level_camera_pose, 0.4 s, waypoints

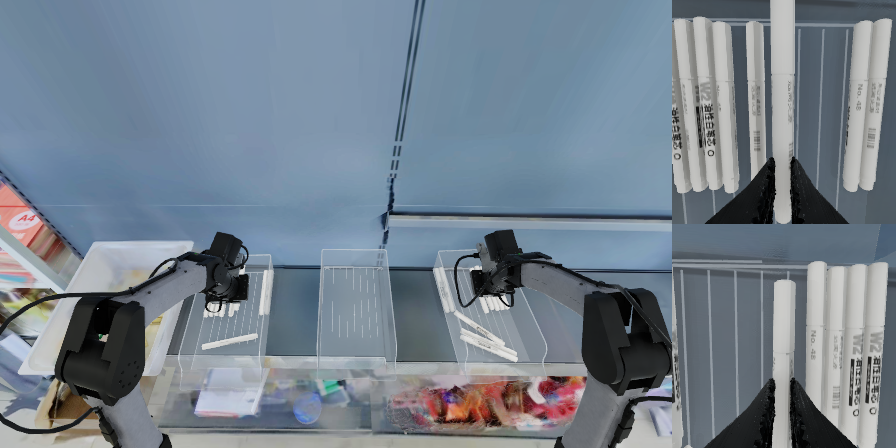R 394 854 494, 1 94 34, 100 -2 3, 12. L -271 838 463, 2 96 27, 100 -3 3, 12. Camera 890, -1 76 65, 100 1 0
R599714373501594534600498503012 L432709366502596527600497503012

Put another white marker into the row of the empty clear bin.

R598711377499592539600500504005 L433711366501596530600498504000
